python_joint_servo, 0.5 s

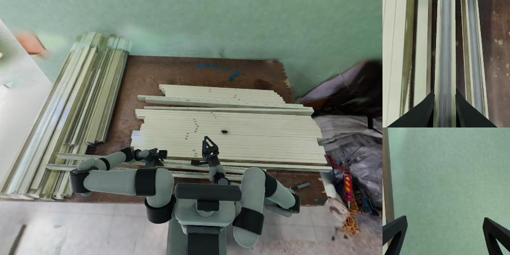R joints -6 54 -75 -140 -83 53 18, 349 -12 274, 90 36 25, -24 -6 97, 79. L joints -56 82 -88 -107 19 -12 -42, 286 221 101, -2 -58 -81, -100 2 0, 18. Camera -149 43 1185, 53 2 -85, 4 -100 0
right.servo_j([-0.111, 0.946, -1.306, -2.449, -1.455, 0.921, 0.316])
right.gripper.move(0.079)
left.servo_j([-0.986, 1.429, -1.528, -1.869, 0.334, -0.206, -0.730])
left.gripper.move(0.018)

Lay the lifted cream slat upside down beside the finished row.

right.servo_j([-0.104, 0.945, -1.317, -2.453, -1.466, 0.934, 0.306])
right.gripper.move(0.080)
left.servo_j([-1.025, 1.347, -1.491, -1.909, 0.440, -0.043, -0.788])
left.gripper.move(0.000)
